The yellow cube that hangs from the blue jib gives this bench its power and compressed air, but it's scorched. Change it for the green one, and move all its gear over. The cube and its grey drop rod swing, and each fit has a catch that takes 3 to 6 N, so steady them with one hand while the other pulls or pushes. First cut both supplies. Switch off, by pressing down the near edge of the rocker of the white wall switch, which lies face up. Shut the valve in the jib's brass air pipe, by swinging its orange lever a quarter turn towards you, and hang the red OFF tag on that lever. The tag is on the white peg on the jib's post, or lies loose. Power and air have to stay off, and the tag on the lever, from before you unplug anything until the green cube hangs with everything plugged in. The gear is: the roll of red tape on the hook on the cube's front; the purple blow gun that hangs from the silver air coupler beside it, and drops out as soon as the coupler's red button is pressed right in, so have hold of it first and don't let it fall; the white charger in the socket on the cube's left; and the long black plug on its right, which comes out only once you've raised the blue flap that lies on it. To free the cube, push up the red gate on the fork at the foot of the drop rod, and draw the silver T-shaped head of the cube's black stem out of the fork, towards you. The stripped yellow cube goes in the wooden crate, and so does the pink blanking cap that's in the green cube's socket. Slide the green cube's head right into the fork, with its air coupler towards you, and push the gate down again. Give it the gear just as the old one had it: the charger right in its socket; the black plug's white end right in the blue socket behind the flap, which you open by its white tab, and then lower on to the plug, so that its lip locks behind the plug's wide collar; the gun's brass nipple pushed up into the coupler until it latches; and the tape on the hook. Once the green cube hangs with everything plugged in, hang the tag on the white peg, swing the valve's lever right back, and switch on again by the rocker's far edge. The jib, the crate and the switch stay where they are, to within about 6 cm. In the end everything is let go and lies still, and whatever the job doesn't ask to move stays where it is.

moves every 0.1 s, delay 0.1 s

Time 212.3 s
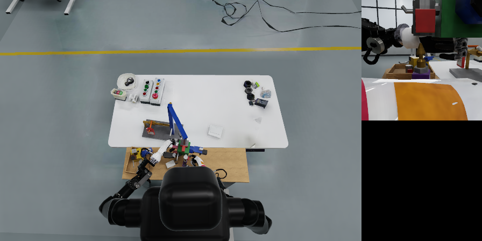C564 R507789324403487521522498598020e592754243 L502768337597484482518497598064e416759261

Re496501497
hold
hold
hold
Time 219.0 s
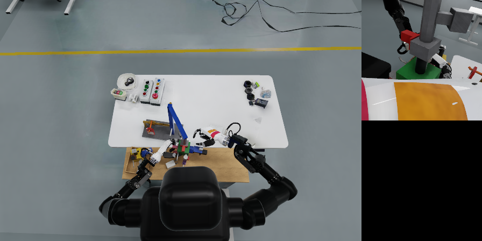C564 R518750342412534466459484590030e613726279 L502768337597484482518497598064e416759261

R477502492498496495500
R487500495499497498500
R490501496
R490504496
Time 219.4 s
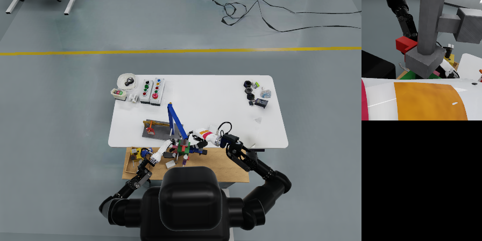C564 R512751340415538463456487589030e609727284 L502768337597484482518497598064e416759261

R489504495
R493503497
R495502498
R495503498
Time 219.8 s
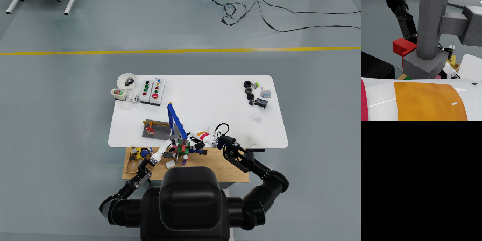C564 R509752338415537463456487589030e608728285 L502768337597484482518497598064e416759261

R493503497
R493503496
R493503496
R495503498
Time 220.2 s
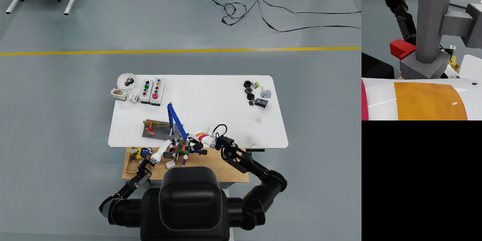C564 R506753337415538463456487589030e607729286 L502768337597484482518497598064e416759261

R498502499499500500474
R500501500500501500474
R500501500500500500492
R500500500500500500492
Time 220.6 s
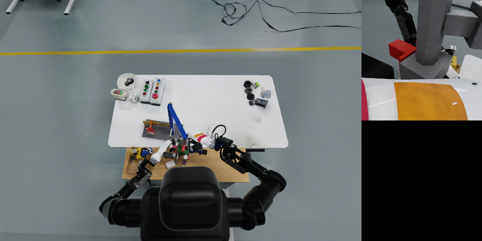C564 R506753337415538463456487589020e606730286 L502768337597484482518497598064e416759261

R500500500500500500492
hold
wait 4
L500500500500500500522
L500500500500500500522
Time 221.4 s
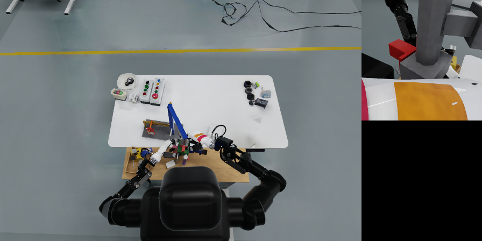C564 R506753337415537463456487589020e606730286 L502768337597484482518497598066e416759261

L500501500500500500512
L499502501
L499502501
L499502501
L493502502
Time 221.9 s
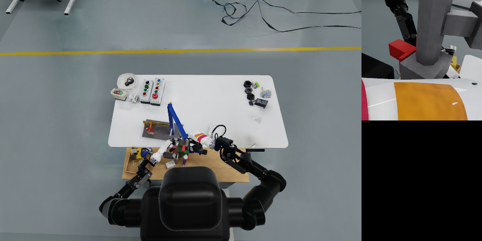C564 R506753337415538463456487589020e606730286 L502768337597484482518497598076e415758261

L488501503
L485501503
L486501502
L485501503
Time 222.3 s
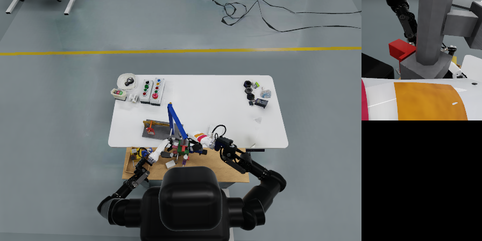C564 R506753337415538463456487589020e606730286 L497768338597483481518496598076e413757261

L485501503
L485502503
L485503503
L490506502500498508493
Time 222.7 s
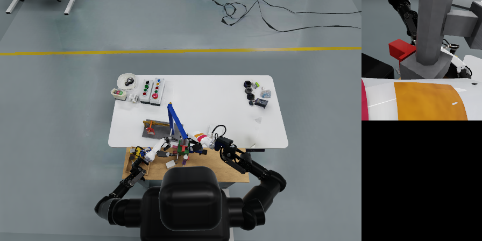C564 R506753337415538463456487589020e606730286 L492767339597483481519496598076e410755260

L494507501502496516493
L498502500504496517487
L498503499504496517489
L498503499504497517486
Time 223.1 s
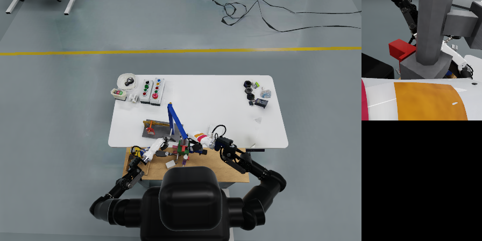C564 R506753337415538463456487589020e606730286 L491770340599508487513497599064e406752260

L498502499504497517490
L498501500504496518486
L499500500504496517490
L499504501504498512492
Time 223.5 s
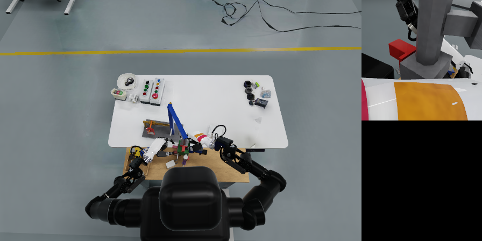C564 R506753337415538463456487589020e606730286 L490772340594534494509495600043e403750260

L498510501502499508495
L497514501501499507500
L497513501501499506500
L498512501501499506500
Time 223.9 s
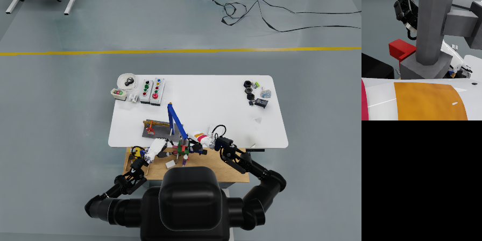C564 R506754337415538463456487589020e606730286 L489777340589545496508493599039e403750261

L498509501501499505500
L499508501501499503500
L498509501501499503500
L498509501500499503500
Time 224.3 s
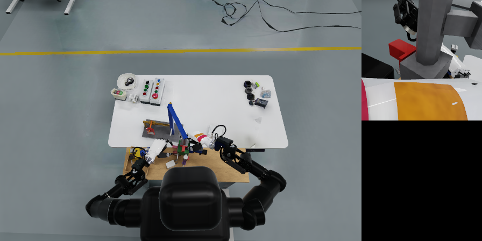C564 R506754337415538463456487589020e606730286 L488781340586550498507492599039e404750261

L498508501500499503500
L499507501
L499507500501500502500
L499506500
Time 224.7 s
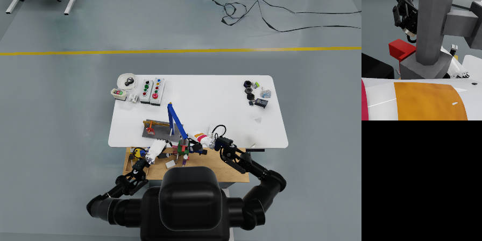C564 R506754337415538463456487589020e606730286 L488784341584554498507492599038e404751261

L499505501500499502500
L499505501
L500504500
L500504500501500501500
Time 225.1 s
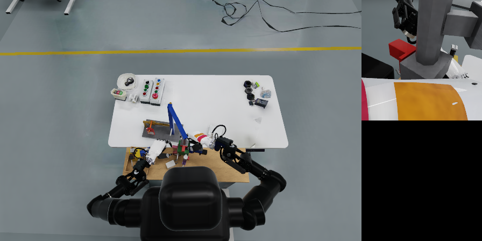C564 R506754337415538463456487589020e606730286 L487786341583555499506493600038e405751261

L500504500
L499504500500499502500
L499504500
L500504499
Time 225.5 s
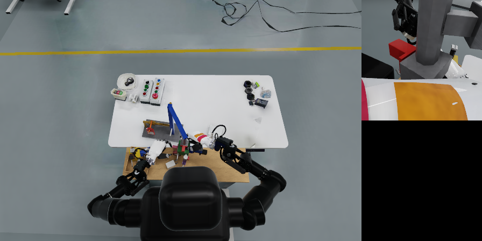C564 R506754337415538463456487589020e606730286 L487787341582557500505492600038e405751261

L500504499500500501500
L499505500
L500504500501500502500
L500504500
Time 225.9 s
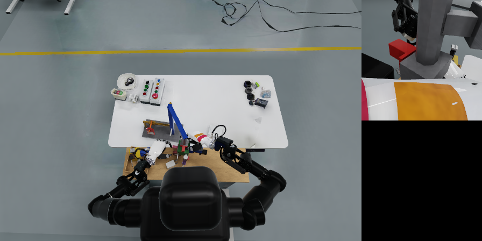C564 R506754337415538463456487589020e606730286 L486789341581559500506492599038e405752261

L500502500
hold
hold
hold
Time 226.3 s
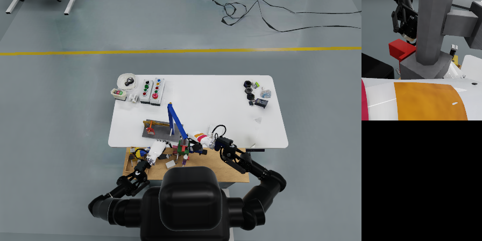C564 R506754337415538463456487589020e606730286 L486790341580559501506491599038e406752261

hold
L503503500
L505505500
L506505500
L505504501
L505504501
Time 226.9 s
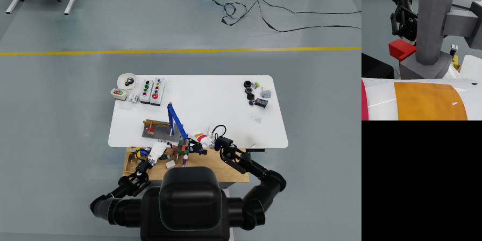C564 R506754337415538463456487589020e606730286 L488792341580559501506491599038e407753262

L504504501
L503502500
L503502500
L503503501
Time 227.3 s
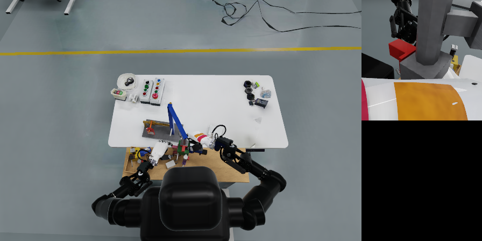C564 R506754337415538463456487589020e606730286 L490793341580559501506491599038e409754262

L503503501
L503502500
L503502500
L503502501
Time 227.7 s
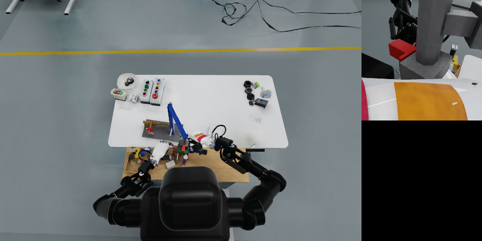C564 R506754337415538463456487589020e606730286 L491795341580559501506491599038e410755262

L503502501
L503502501
L503503500
L504502500
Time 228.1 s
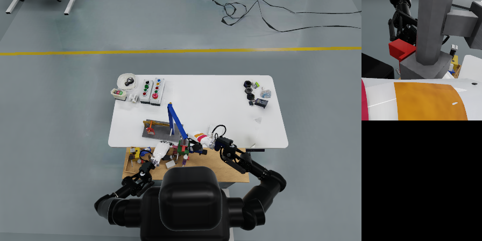C564 R506754337415538463456487589020e606730286 L492796341580559501506491599038e411756262

L504502500
L502501501
L500500501500500500470
L500500501500500500470
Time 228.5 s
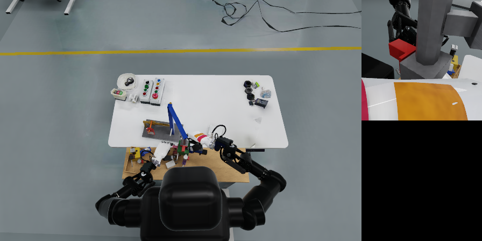C564 R506754337415538463456487589020e606730286 L493797341580559501506491599017e412756262

L500500501500500500493
L500500500500500500493
L500500500500500500493
hold
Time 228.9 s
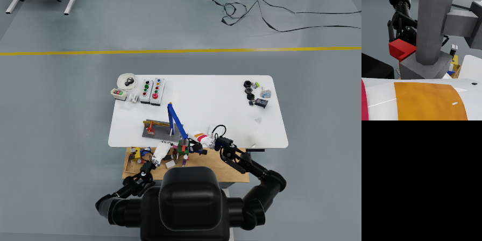C564 R506754337415538463456487589020e606730286 L493797341580559501506491599017e411756262

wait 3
L499485497499500499490
L499470494499500497490
L494464479499501491490
L490467463497501485490
L487471457496500483490
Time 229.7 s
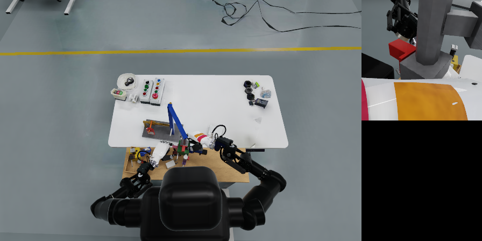C564 R506754337415538463456487589020e606730286 L492782334588547499505492600017e406752256

L487472456496500483490
L488472457496501484490
L489472458496501484490
L500469475497499484490
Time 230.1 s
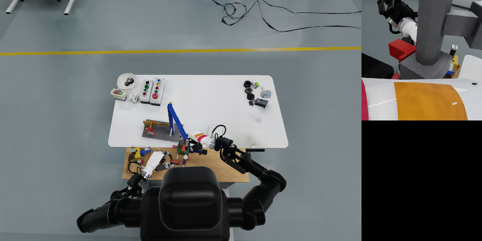C564 R506754337415538463456487589020e606730286 L488768317598522497505495600017e399745244

L510468491497498483490
L509478499499499489490
L503493500e505504494
Le503502495
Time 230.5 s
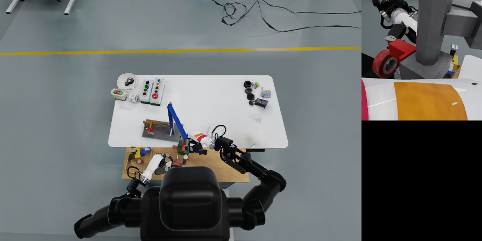C564 R506754337415538463456487589020e606730286 L491760315600508498502496600017e399743240

hold
hold
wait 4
L501500505500501500490
L502500511500503500490
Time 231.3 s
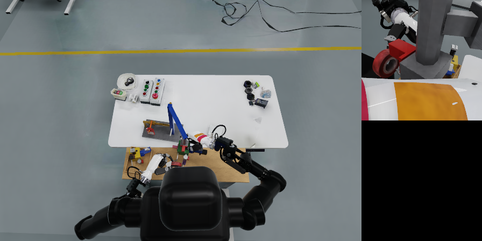C564 R506754337415538463456487589020e606730286 L491760315600507497503497600017e399744240

L501501514500503500490
L501501515500503501490
L502502514
L502502514
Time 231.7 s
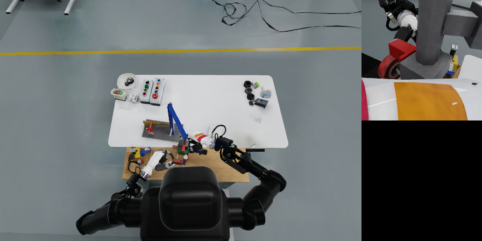C564 R506754337415538463456487589020e606730286 L492761320599507493508498600017e400745245

L502503512
L501503511
L500502508
L500504505
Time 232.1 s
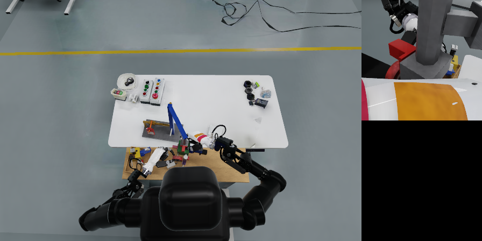C564 R506754337415538463456487589020e606730286 L492762324599508493507498600017e401747248

L500506503
L500505502
L500502501500500500519
L500501501500500500519
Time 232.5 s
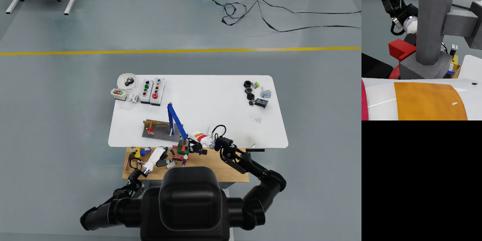C564 R506754337415538463456487589020e606730286 L492763325599508493507497600018e401748248

L500501501500500500510
hold
hold
hold
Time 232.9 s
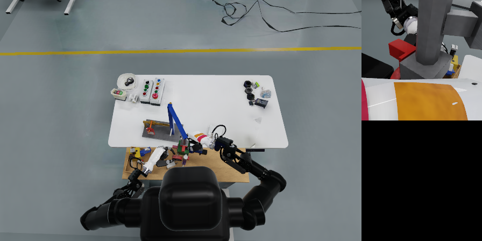C564 R506754337415538463455487589020e606730286 L492763325599508493507497600026e401748248

L497500500
L495499501
L493499501
L494499500
L495500499
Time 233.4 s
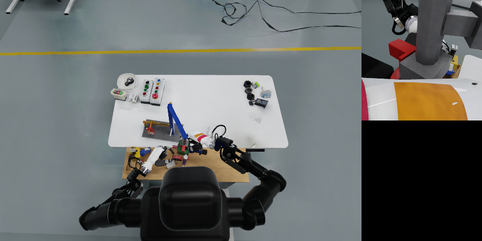C564 R506754337415538463455487589020e606730286 L490763325599507493507497600026e400747248

L496499500
L496499500
L496499500
L495499500
